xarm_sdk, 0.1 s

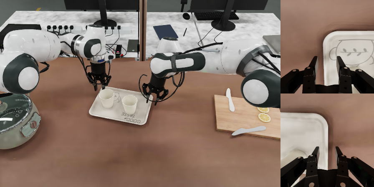R 565 -43 43, -18 20 -96, -21 -96 -16, 40. L 654 245 44, -19 4 -98, -22 -97 1, 40. Camera -208 6 874, 71 1 -71, 2 -100 0
right.set_servo_cartesian([565.5, -42.6, 42.8, -170.8, 12.5, -10.6])
right.set_gripper_position(382)
left.set_servo_cartesian([654.0, 245.1, 44.0, 179.6, 11.4, -13.1])
left.set_gripper_position(385)

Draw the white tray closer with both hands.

right.set_servo_cartesian([566.1, -36.7, 25.5, -170.3, 11.4, -10.5])
right.set_gripper_position(389)
left.set_servo_cartesian([651.8, 247.0, 27.1, 179.7, 11.4, -13.0])
left.set_gripper_position(390)
